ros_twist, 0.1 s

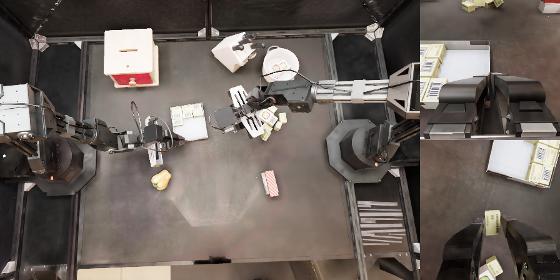R 92 -58 73, -7 42 -91, 91 39 11, 19. L 53 95 28, 10 -90 -42, -99 -11 1, 1. Camera -146 15 917, 22 -1 -98, -4 -100 0

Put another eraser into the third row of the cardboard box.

right_twist: {linear: {x: 0.007, y: 0.148, z: -0.004}, angular: {x: 0.03, y: -0.12, z: -0.35}}
right_gripper: {position: 0.005}
left_twist: {linear: {x: 0.000, y: 0.000, z: 0.000}, angular: {x: 0.00, y: 0.00, z: 0.00}}
left_gripper: {position: 0.000}
